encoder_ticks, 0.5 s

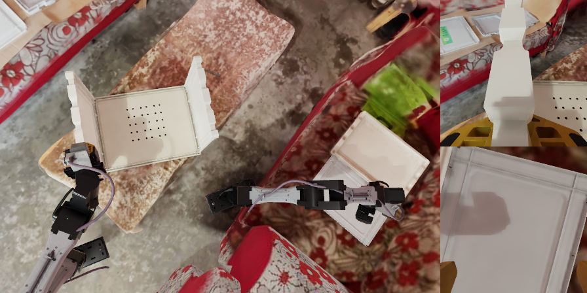R joints -111 130 108 -38 16 21, -244 -813 87, -43 -36 -83, -68 74 3, 94. L joints -43 66 51 -11 -31 -18, 321 126 261, 91 -15 -38, -14 -99 6, 13. Camera 97 -22 1249, 9 -24 -97, -36 -91 20
782,3526,3278,1616,2230,2290,94,1554,2800,2628,1919,1700,1844,13

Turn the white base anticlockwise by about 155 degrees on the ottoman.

760,3600,3387,1638,2309,2378,94,1562,2799,2632,1912,1650,1864,0
